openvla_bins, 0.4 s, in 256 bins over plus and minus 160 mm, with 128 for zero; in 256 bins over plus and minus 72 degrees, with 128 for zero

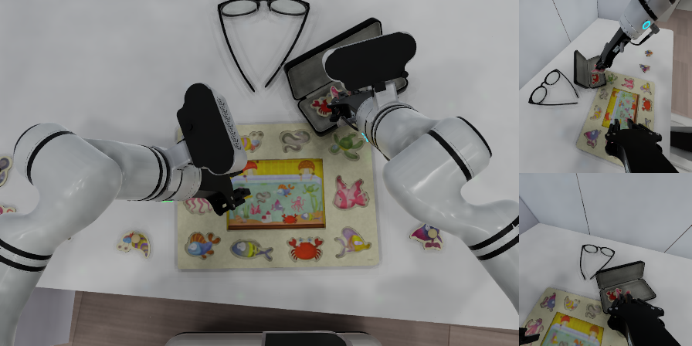R 130 -108 819, -11 -30 95, 97 -25 3, 12. L -32 13 788, 43 7 90, 33 92 -23, 26. Camera 852, -4 -23 -97

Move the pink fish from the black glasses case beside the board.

161 179 119 128 131 138 0 128 128 128 128 128 128 101
